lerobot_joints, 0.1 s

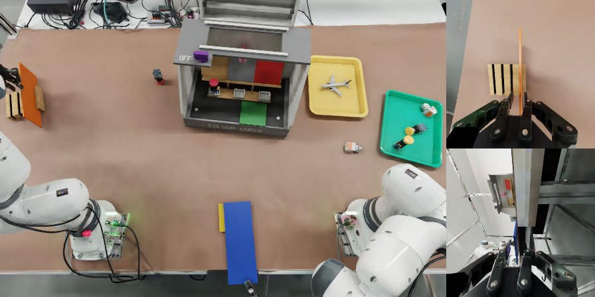R joints 129 76 22 -81 -82 59 -111, -240 -62 -4, 89 46 7, 8 0 -100, 32. L joints 16 29 22 -101 -15 128 25, 530 914 143, 1 1 -100, 33 -94 0, 26. Camera -88 16 1042, 35 1 -94, 0 -100 -1
{"right_j1.pos": 128.9, "right_j2.pos": 75.9, "right_j3.pos": 21.8, "right_j4.pos": -80.9, "right_j5.pos": -82.4, "right_j6.pos": 58.9, "right_j7.pos": -111.2, "right_grip.pos": 37, "left_j1.pos": 16.4, "left_j2.pos": 28.6, "left_j3.pos": 21.5, "left_j4.pos": -100.5, "left_j5.pos": -15.3, "left_j6.pos": 128.3, "left_j7.pos": 25.0, "left_grip.pos": 31}

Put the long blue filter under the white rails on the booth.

{"right_j1.pos": 126.9, "right_j2.pos": 73.8, "right_j3.pos": 21.6, "right_j4.pos": -84.4, "right_j5.pos": -82.7, "right_j6.pos": 60.4, "right_j7.pos": -109.5, "right_grip.pos": 37, "left_j1.pos": 16.4, "left_j2.pos": 28.6, "left_j3.pos": 21.5, "left_j4.pos": -100.5, "left_j5.pos": -15.3, "left_j6.pos": 128.3, "left_j7.pos": 25.0, "left_grip.pos": 31}
